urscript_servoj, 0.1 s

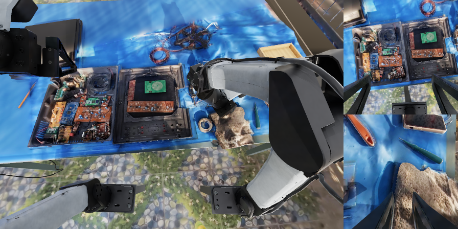R joints 22 112 69 -58 40 90, 317 -217 42, 10 -65 -75, -91 -37 19, 31. L joints 12 76 98 -85 6 12, 272 269 311, 47 -1 -88, -3 -100 -1, 98. Camera 56 0 541, 42 1 -91, 1 -100 -1
servoj([0.3887, 1.9558, 1.1976, -1.0106, 0.7010, 1.5769]) # right
rq_move(175) # right
servoj([0.2132, 1.3310, 1.7177, -1.4769, 0.1088, 0.2160]) # left
rq_move(0) # left

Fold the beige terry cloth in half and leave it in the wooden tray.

servoj([0.4076, 2.0442, 1.1974, -0.9395, 0.7254, 1.6090]) # right
